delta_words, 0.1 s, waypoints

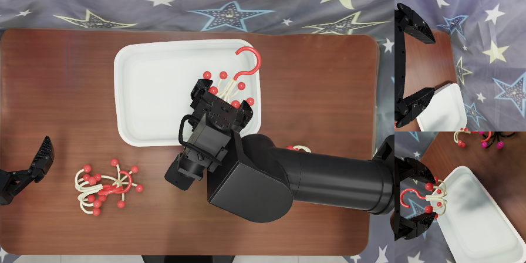R 74 683 51, 22 90 36, -85 0 52, 73. L -339 667 -15, 22 58 79, 97 -1 -26, 105. Camera 867, 2 100 -4, 100 -2 0

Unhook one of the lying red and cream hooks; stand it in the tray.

R right 7 down 14 away 39 tipaway 9 ccw 4 tipright 6 close 42
